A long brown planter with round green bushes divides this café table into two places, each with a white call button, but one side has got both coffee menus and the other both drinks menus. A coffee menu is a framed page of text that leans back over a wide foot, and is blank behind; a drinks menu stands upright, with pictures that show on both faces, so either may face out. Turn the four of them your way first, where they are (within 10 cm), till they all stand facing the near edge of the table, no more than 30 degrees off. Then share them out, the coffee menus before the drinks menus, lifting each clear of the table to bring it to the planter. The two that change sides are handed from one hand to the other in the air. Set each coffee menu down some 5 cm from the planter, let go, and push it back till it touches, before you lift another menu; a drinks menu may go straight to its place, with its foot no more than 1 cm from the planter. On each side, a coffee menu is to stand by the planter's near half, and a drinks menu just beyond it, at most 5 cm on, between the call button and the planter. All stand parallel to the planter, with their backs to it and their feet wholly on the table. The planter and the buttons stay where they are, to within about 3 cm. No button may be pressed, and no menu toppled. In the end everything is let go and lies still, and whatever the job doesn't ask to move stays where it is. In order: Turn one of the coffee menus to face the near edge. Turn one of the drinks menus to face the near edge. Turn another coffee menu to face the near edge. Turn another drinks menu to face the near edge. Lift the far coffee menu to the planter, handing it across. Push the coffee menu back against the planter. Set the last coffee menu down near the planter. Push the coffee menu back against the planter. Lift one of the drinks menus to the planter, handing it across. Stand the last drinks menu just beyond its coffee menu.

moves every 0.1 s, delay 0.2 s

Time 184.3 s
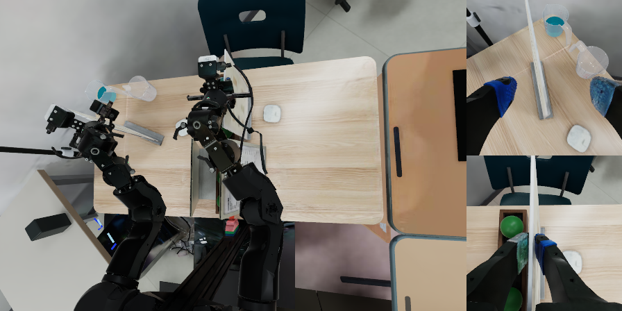C576 R461639311506567574600495497003e486613227 L363627285433561543554501584067e409627220

R499504499 L490502501496493497500e508482511
R499505498499499500497 L495502504497495495500
R500505498 L494501504498495496500
R500506498498499501497 L494500502498495498500
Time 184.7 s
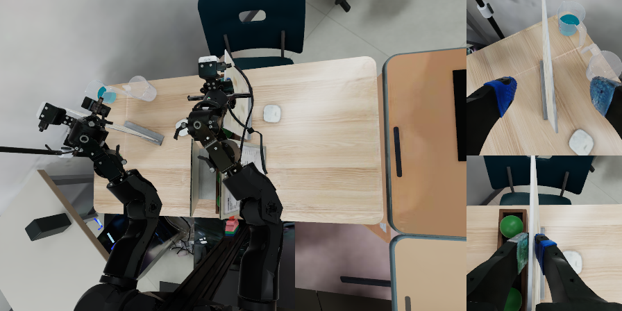C576 R461639311506567574600495497003e486613227 L358627285431565533545503589067e410622224

R500506498498500501540 L491500501498494498500
R500505498498500501540 L492501502497494497500e501480508
R501504498499500500540 L493500500498496498500e504483506
R501504498499500500522 L501501502
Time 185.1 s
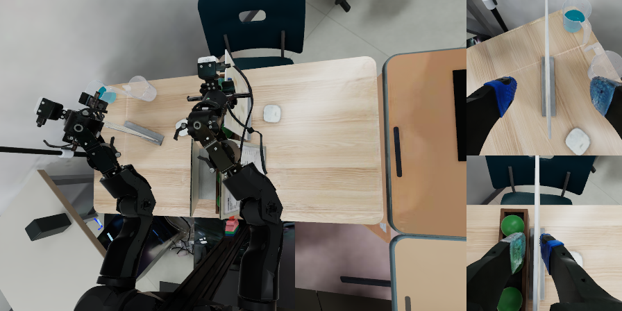C576 R461639311505567574600495498023e486613227 L356628286431568526538504592067e409616226

R501504498499500500509 L502502501
R501504498
R500504498
R500505498
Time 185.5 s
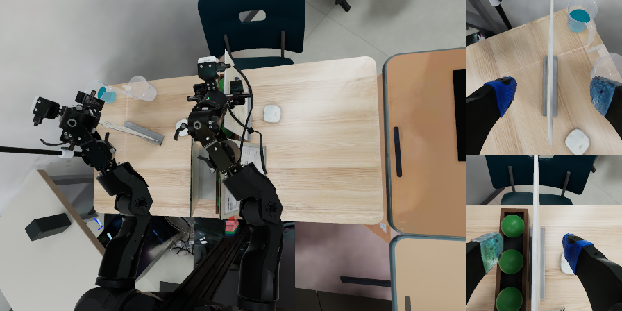C576 R461639311505568574600495498055e486613227 L355628286432569524536504593067e410613228

R501505498
R502504499
R501504499
R501503499
R501503499
R501503499
R501503499
R501503499
R501503499
R501503499
R501503499
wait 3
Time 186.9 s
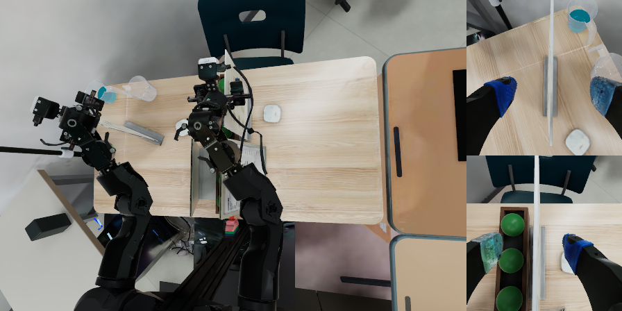C576 R461640310505568573600495498055e486613227 L355628286432569524536504593067e410613228

L499509500
L498518500
L498528498499500499489
L497532497498499499489
L497528497499499499493
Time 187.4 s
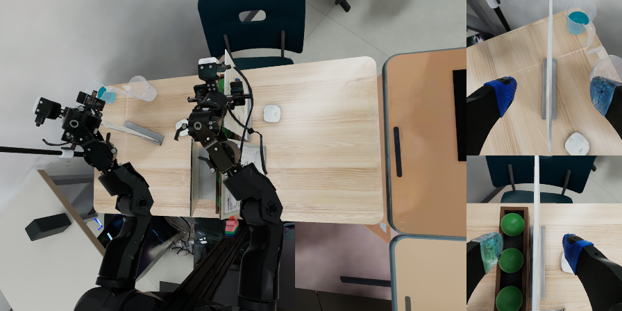C576 R461640310505568573600495498055e486613227 L354630287431568525537503593065e410614227

L497524497
L497518497
L498514497
L499509498499500500460
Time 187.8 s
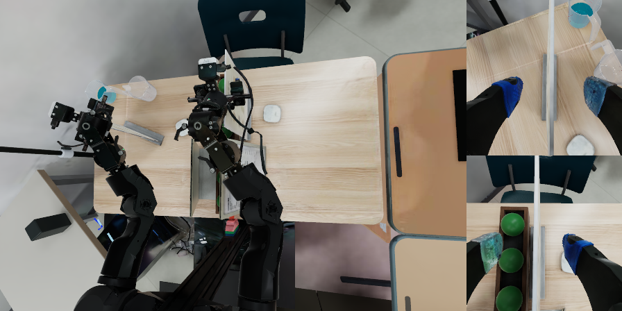C576 R461640310505568573600495498055e486613227 L354639286432569524537503593056e410618226

L499506498499500500460
L499504498499500499460
L499504498499500499477
L499504498499499500493e503499500
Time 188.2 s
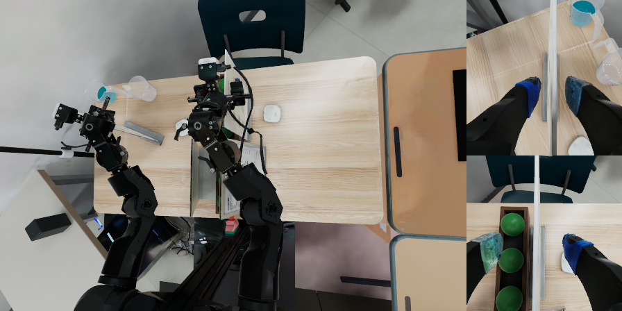C576 R461640310505568573600495498055e486613227 L353641286431569524537504593007e410619225

L500503498e504499500
L502504499
L503504500
R502490496503499501520 L499496500500500501498
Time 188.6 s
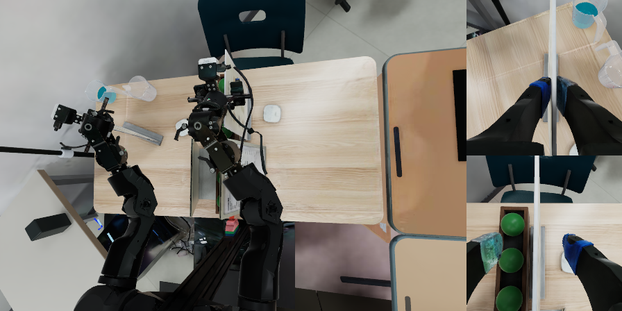C576 R461641310505568573600495498055e487614227 L352641286431568523535504593003e410618225

R504481493506499502520 L496488501501500503498
R516472489510499502513 L502476502501502502498
R525468484513499501500 L509465504501505501498
R531472483512500500500 L518465509502509501498
